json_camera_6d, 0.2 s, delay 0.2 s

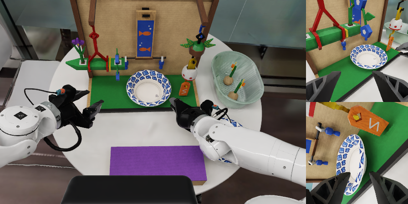R 72 7 899, -39 -42 82, 44 70 56, 26. L -179 -14 758, 47 -39 79, 83 50 -24, 45. Camera 847, 6 -53 -84
{"right": {"position": [0.072, 0.007, 0.899], "rotation": [0.809, -0.582, 0.083, 0.443, 0.697, 0.564], "gripper": 0.026}, "left": {"position": [-0.179, -0.014, 0.758], "rotation": [0.299, -0.773, -0.560, 0.833, 0.498, -0.242], "gripper": 0.045}}

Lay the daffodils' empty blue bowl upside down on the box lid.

{"right": {"position": [0.061, 0.009, 0.914], "rotation": [0.858, -0.496, 0.133, 0.358, 0.764, 0.536], "gripper": 0.027}, "left": {"position": [-0.224, -0.017, 0.732], "rotation": [0.320, -0.771, -0.550, 0.810, 0.524, -0.263], "gripper": 0.045}}
